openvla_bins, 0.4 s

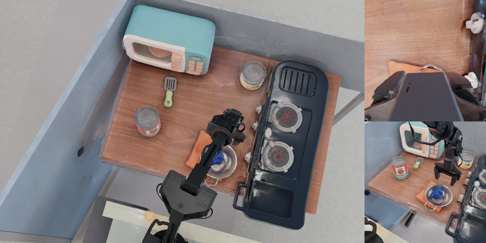R 111 39 1256, -1 28 96, 93 35 -9, 56. Camera 1281, 0 -26 -96

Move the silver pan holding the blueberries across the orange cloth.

128 127 128 128 128 128 255
